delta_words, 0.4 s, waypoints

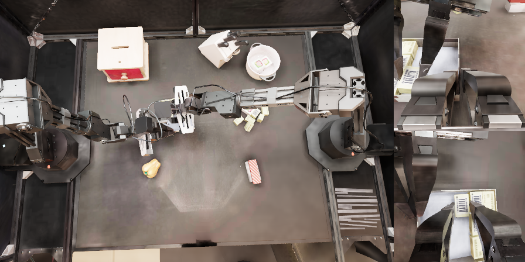R -95 886 255, -59 80 7, -16 -20 97, 19. L -88 890 196, 90 42 14, 15 -1 -99, 1. Camera 917, 0 98 22, 100 0 0

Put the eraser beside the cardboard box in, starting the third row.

R left 5 away 2 tipaway 0 close 14 L right 0 tipaway 0 close 1
